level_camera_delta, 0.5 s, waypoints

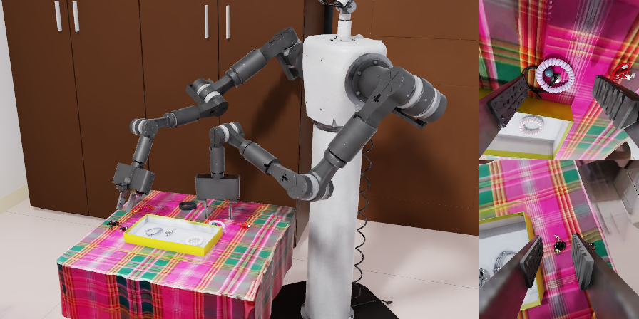R -389 796 1711, -29 85 -44, -83 0 56, 31. L -72 831 1730, 1 100 -1, 100 -1 -10, 74. Camera 878, 0 34 94, 100 0 0

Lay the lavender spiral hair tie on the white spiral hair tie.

R500500500 L492498499500506500501
